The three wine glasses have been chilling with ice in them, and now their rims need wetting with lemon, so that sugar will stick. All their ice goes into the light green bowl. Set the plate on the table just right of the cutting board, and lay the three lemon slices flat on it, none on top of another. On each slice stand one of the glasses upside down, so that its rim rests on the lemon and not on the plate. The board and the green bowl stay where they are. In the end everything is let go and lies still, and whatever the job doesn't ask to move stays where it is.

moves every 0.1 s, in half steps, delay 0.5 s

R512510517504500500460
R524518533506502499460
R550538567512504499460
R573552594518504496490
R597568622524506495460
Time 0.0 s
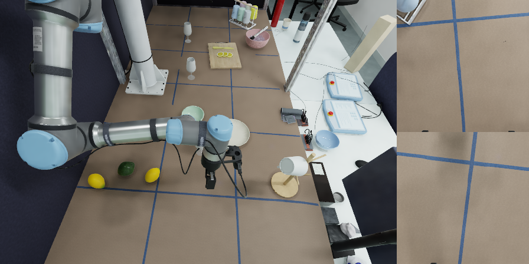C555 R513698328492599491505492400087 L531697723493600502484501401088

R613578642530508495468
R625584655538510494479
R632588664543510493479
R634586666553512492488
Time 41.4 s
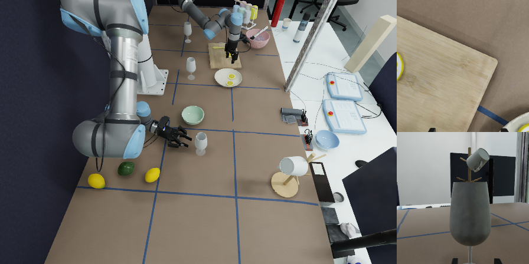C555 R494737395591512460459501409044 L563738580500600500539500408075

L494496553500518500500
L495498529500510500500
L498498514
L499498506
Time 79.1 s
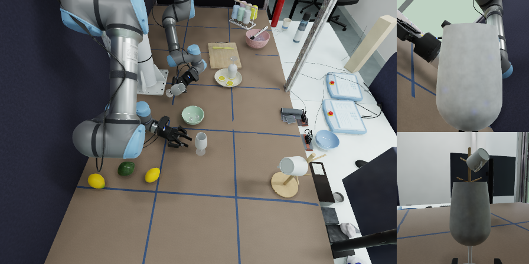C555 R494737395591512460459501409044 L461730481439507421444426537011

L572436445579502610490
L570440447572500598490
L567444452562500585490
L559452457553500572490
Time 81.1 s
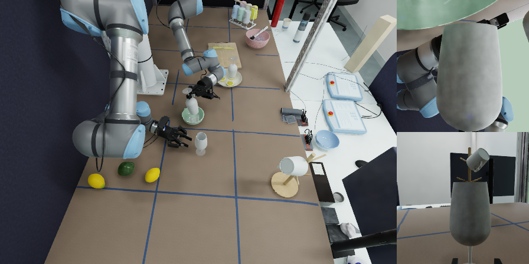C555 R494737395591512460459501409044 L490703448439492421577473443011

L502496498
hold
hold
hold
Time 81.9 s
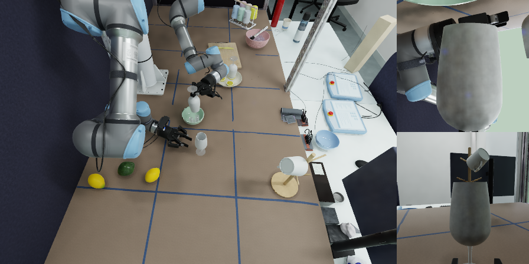C555 R494737395591512460459501409044 L495698446440492420580488441011

L511488525500488502490
L523494556500472504490
L534502587502456504490
L549510625503436506490
L559516656503422508490
L568522683503408510490
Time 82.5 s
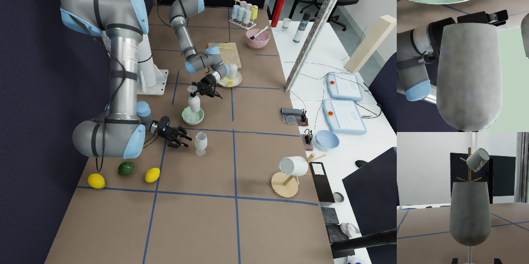C555 R494737395591512460459501409044 L495697446441491420580488442011

L576524703503400510490
L579526714503396510490
L582526722505394509490
L583526726505392511490
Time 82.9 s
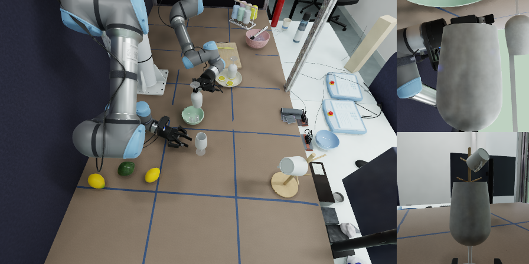C555 R494737395591512460459501409044 L500696454455490411589490456011

L583526728505392511490
L583526728503390512490
L581526730503390512490
L581528730503390510490
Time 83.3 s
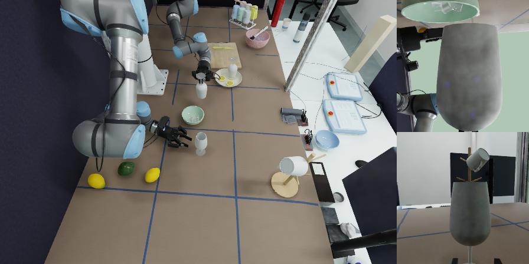C555 R494737395591512460459501409044 L509699476494490401600494495011

L581528730503392510490
L579530714503398510490
L578532698503406510490
L583540645503426508490
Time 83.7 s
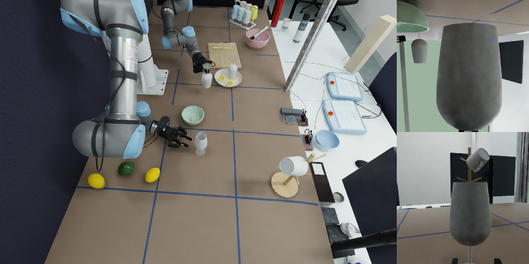C555 R494737395591512460459501409044 L520702502539492408592498539011

L590548598503446506490
L586550548500466504490
L584548516500480502490
L563536505500490500490
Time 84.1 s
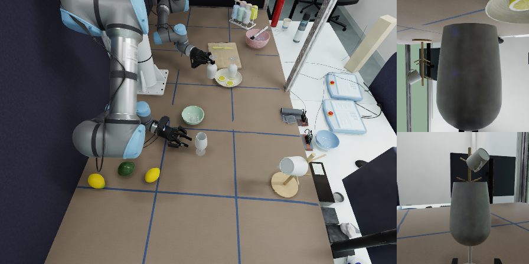C555 R494737395591512460459501409044 L530705529576495435565501576011

L540524499
L522514499
L510506499
L504504500
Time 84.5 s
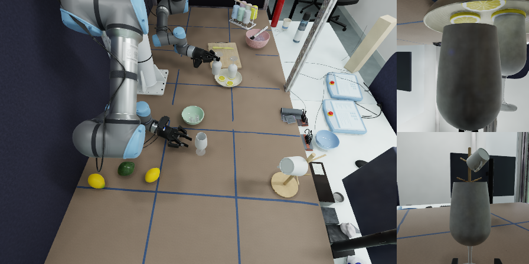C555 R494737395591512460459501409044 L541710543590498456544502590011

hold
hold
hold
hold
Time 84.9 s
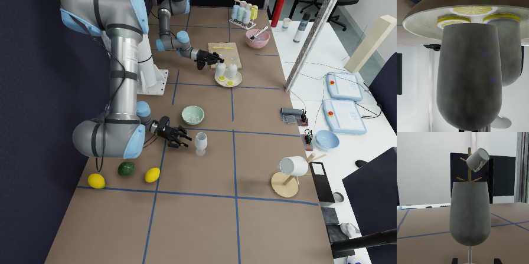C555 R494737395591512460459501409044 L547713543591498459541501591011

hold
L510506499
L520514496
L525522493
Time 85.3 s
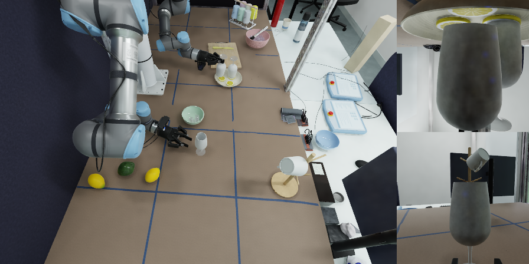C555 R494737395591512460459501409044 L547714543591498459541502591011

L531528492
L525528493
L519526494
L512522497
L506518497
L504512498
L502508500
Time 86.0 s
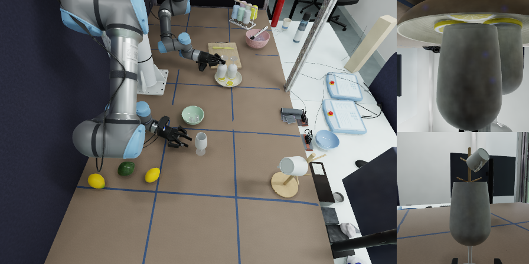C555 R494737395591512460459501409044 L550716542591498459541502591011

L502504500
hold
L502502500500500500521
L502500500500500500521
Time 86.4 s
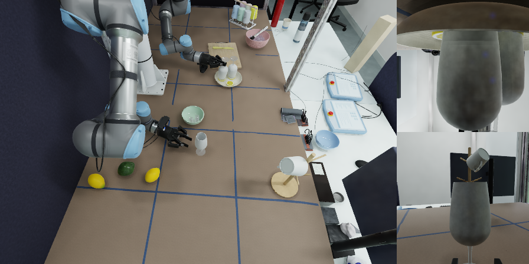C555 R494737395591512460459501409044 L551719542591498459541502591011

L502500500500500500521
L502500498500500500521
L500500498500500500511
hold
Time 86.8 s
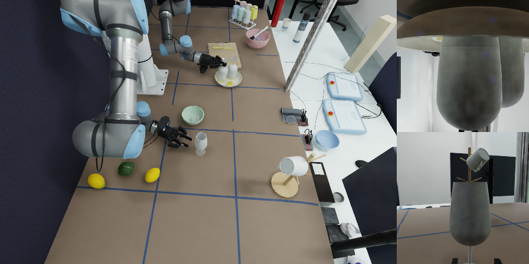C555 R494737395591512460459501409044 L552720542591498459541502591011

hold
hold
hold
hold
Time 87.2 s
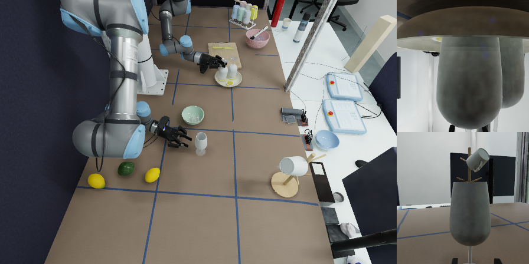C555 R494737395591512460459501409044 L552720542591498459541502591032

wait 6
L477498511
L456496521
L437488548
L424480571
L445456613
L467434649
L493418666
L512408674
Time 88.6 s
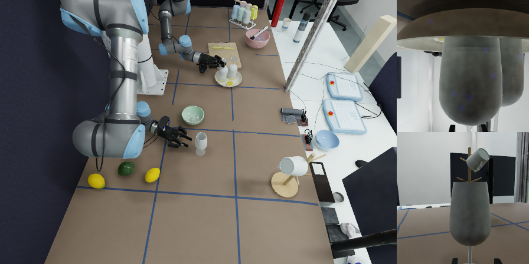C555 R494737395591512460459501409044 L550719542591498459541502591032

L520416651
L521428628
L514450587
L510468555
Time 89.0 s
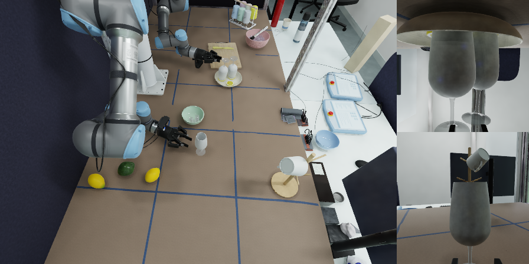C555 R494737395591512460459501409044 L542715554591498459541502591032

L505482530
L504490516
L503494508
L503496506
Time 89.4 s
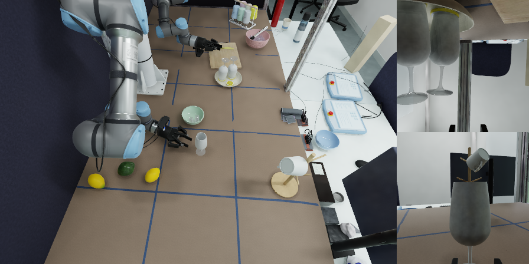C555 R494737395591512460459501409044 L544705573591498459541502591032

L502498504
hold
hold
hold
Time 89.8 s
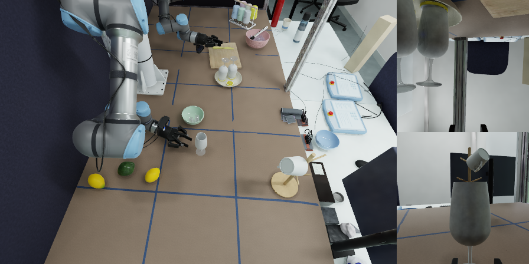C555 R494737395591512460459501409044 L545702578591498459541502591032

hold
R518508496
R535518490
R560526481
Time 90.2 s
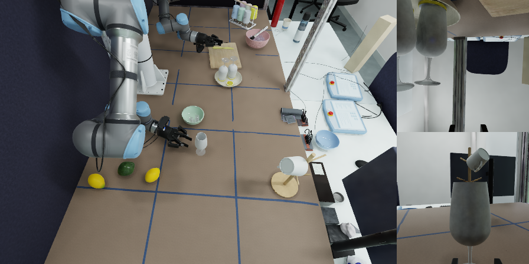C555 R494737395591512459459501409044 L545702578591498459541502591032

R582532474
R581528472
R575522473
R564514476
R554510478
R538506483
R525504489
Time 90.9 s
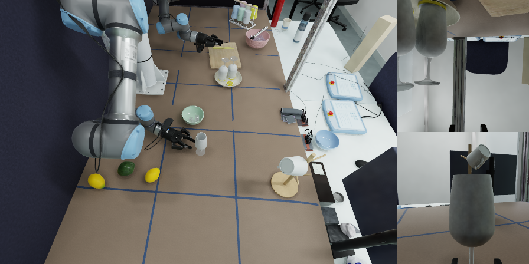C555 R500740393591512459459500409044 L545702578591498459541502591032

R513502492
R507500495
R504500496498500500460
R502500498498500500460
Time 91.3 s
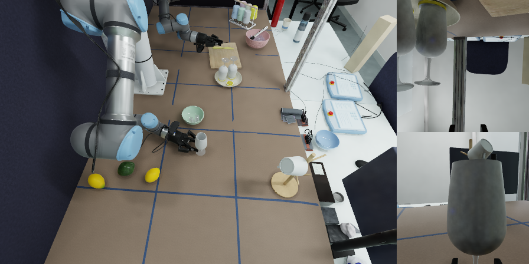C555 R508742390591512459459501409044 L545702578591498459541502591032

R500500498498500500460
hold
R500500500500500500468
R500500500500500500485
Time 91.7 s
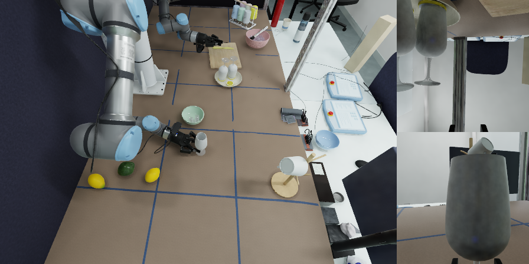C555 R511743389591512459459501409044 L545702578591498459541502591032

R500500500500500500490
R500500500500500500490
R500500500500500500490
hold
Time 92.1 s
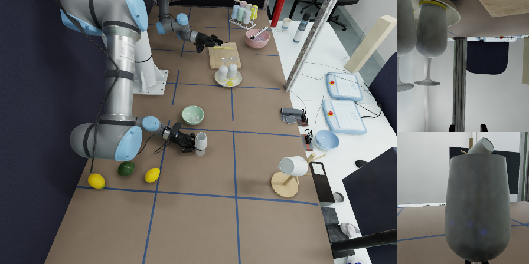C555 R511743389591512459459500409013 L545702578591498459541502591032

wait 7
R500476500
R500454500
R510434515491486493490
R522422530480472486490
R541428560467448480490
R554440584457428475490
R565456607449414478490
R570472619444406482490
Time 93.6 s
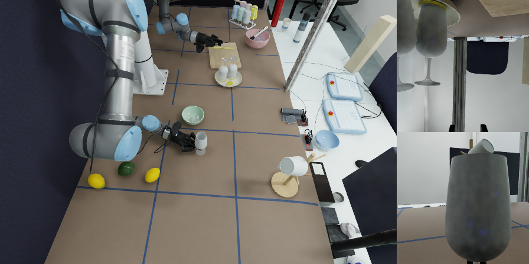C555 R511741389591512460459500409010 L545702578591498459541502591032

R573484624440400487490
R573494626439398493490
R570498619437398495490
R565500611437398493490
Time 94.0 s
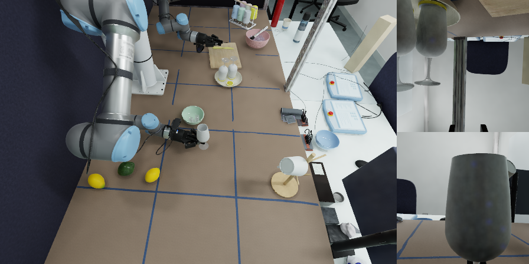C555 R515732395597501476476491403010 L545702578591498459541502591032

R560500604440398489490
R556500596444396484490
R553504590447394480490
R552508585451394478490
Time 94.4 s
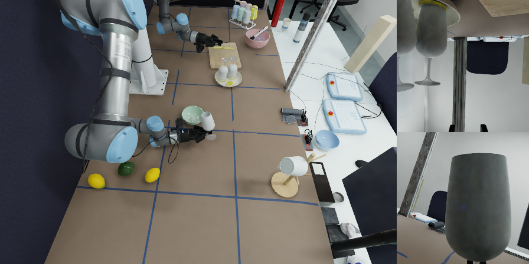C555 R525728410598492518515467407010 L545702578591498459541502591032

R543508572449406464490
R533510561448420450490
R511500543449446429490
R494492531451468411490
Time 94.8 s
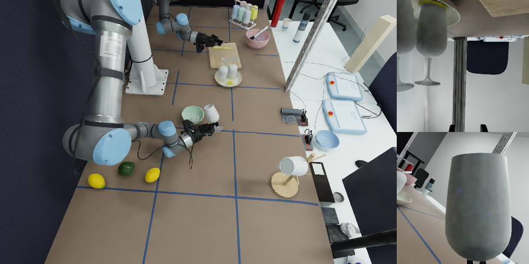C555 R533727424581498559549445432010 L545702578591498459541502591032

R480484522456482398490
R470480518457492392490
R458468519459496388490
R444458521460500386490
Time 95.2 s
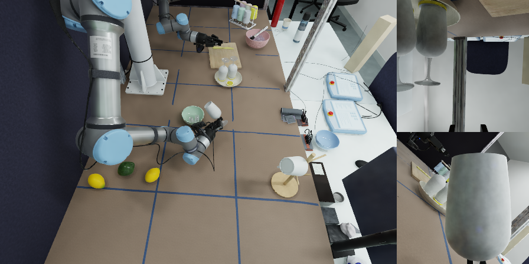C555 R538729433551505586560427468010 L545702578591498459541502591032

R432446524460500386490
R425440527462500386490
R423440529464500396490
R425444529467500403490
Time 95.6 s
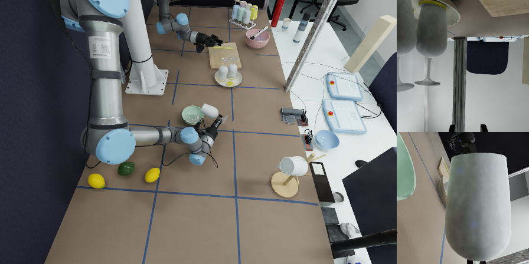C555 R537727436544504590528405490010 L545702578591498459541502591032

R433452526472500419490
R440458521478500430490
R448464518481500440490
R452468518482500446490
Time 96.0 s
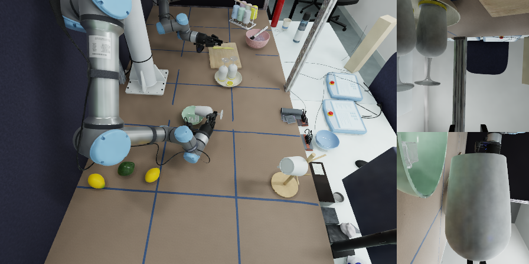C555 R529722439543498590481402507010 L545702578591498459541502591032

R453470516484500448490
R455470515484500450490
R455470515484500450490
R454468517484500450490
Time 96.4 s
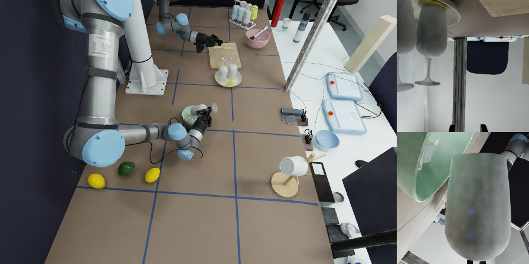C555 R521716442542494591448417518010 L545702578591498459541502591032

R448462520481500440490
R442456523478500432490
R444440523475500426490
R448426522475500424490
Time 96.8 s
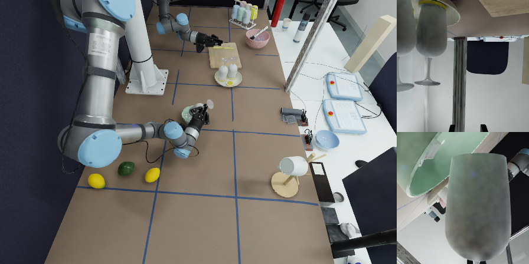C555 R515712443540491591431432524010 L545702578591498459541502591032

R458426519478500434490
R466432516482500446490
R477452511488500463490
R487468506491500477490
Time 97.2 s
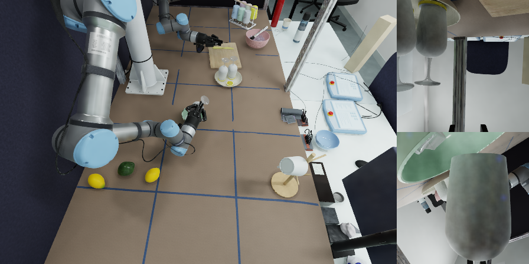C555 R509708445538489592416453529010 L545702578591498459541502591032

R492482503495500489490
R496490502497500494490
R498494500
R500498500
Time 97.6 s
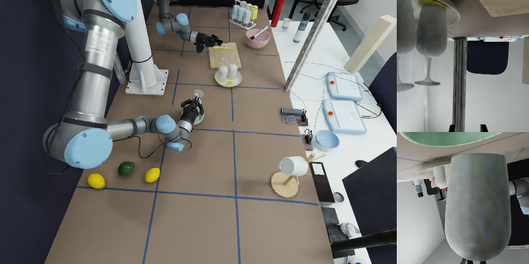C555 R504700448534488593407481532010 L545702578591498459541502591032

hold
hold
hold
R512494513500498500490
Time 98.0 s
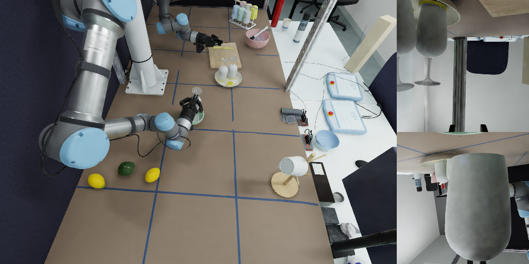C555 R503697448533488593406488532010 L545702578591498459541502591032

R521488524500496498490
R549492557500488498490
R572500584498482496490
R600510615497476494490
R620518635495470493490
R635520651495468493490
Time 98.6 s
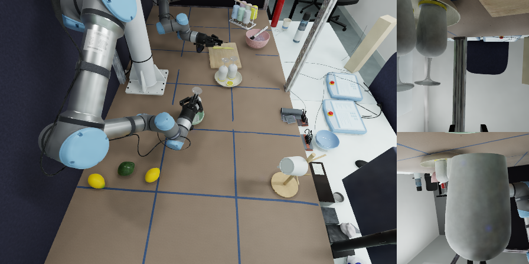C555 R503697449533488594406489532010 L545702578591498459541502591032

R643522658495466493490
R648522664495464493490
R650522666495464493490
R650522666495464491490
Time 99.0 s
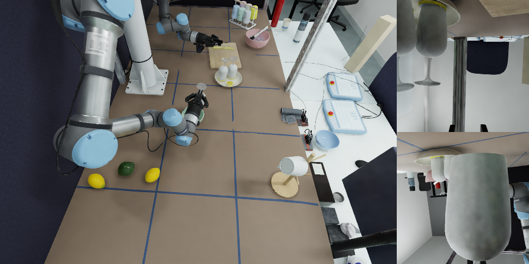C555 R511697457527488596404491526010 L545702578591498459541502591032

R650522666493464491490
R649522668493464491490
R647522668493464491490
R632524664495466493490
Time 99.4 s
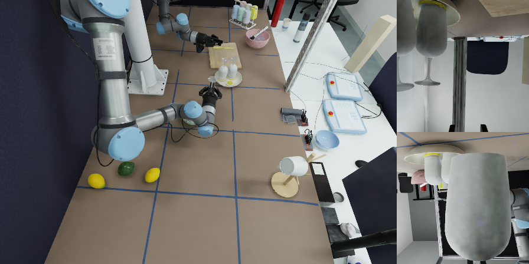C555 R527700476513490599401494512010 L545702578591498459541502591032

R619524657495470493490
R583532645497476494490
R552538637498484496490
R524540618500490498490
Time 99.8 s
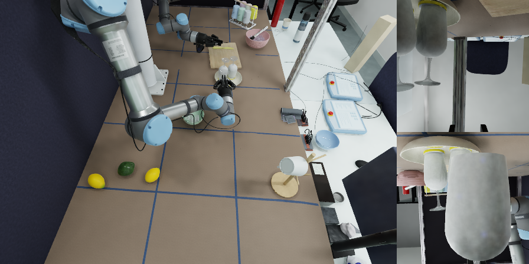C555 R545703496497492600400498497010 L545702578591498459541502591032

R502542602500494500490
R494532573
R494520549
R495510529
